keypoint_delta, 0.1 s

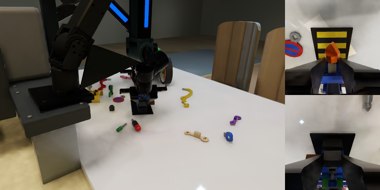R 0 333 744, -4 86 50, -99 1 -10, 26. L -15 329 908, 4 95 -30, 100 -1 10, 25. Camera 383, 0 37 93, 100 0 0

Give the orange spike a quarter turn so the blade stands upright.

R500500500488500499512500501 L485500508511500516536507518
